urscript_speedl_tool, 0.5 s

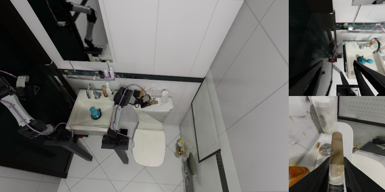R 47 1212 727, 81 57 17, 22 -3 -97, 29. L -768 808 607, 5 67 74, 100 0 -6, 72. Camera 1302, 0 83 56, 100 0 0

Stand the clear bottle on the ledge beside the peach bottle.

speedl(in_tool([0.000, -0.002, 0.000, 0.01, -0.01, -0.01]), a=5) # right
rq_move(255) # right
speedl(in_tool([0.000, 0.000, 0.000, 0.00, 0.00, 0.00]), a=5) # left
rq_move(52) # left
